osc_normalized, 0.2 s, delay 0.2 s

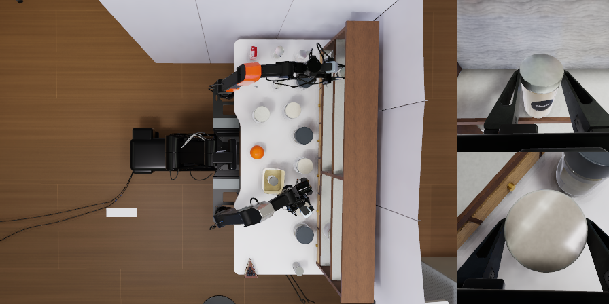R 384 -260 118, 47 -53 -71, -75 -66 -1, 77. L 491 354 367, 98 1 -21, 1 -100 0, 43. Camera 10 55 2001, 1 -3 -100, 100 2 1

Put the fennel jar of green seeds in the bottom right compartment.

[0.001, 0.001, -0.020, 0.000, 0.000, 0.000, -0.36, 0.031, 0.002, -0.017, 0.000, 0.000, 0.000, 0.39]
